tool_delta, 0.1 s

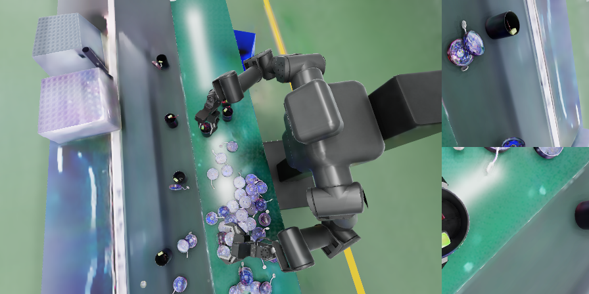R -77 995 394, -25 87 -43, -86 0 51, 61. L -3 899 -128, -82 57 11, 15 2 99, 107. Camera 1071, 0 96 28, 100 0 0

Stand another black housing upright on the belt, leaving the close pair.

R546552519497501503487
